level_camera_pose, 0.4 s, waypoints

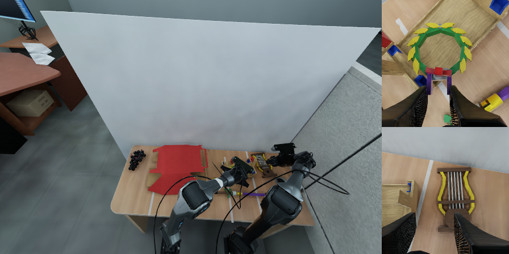R 486 750 467, -8 85 52, 99 1 13, 44. L 262 829 405, 15 91 38, 79 13 -60, 27. Camera 924, 2 72 69, 100 -3 0
R621688367492585552599501513044 L565707351515591538579513440027

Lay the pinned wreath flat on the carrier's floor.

R621688367492585552599501513045 L570709354505589546595509471014
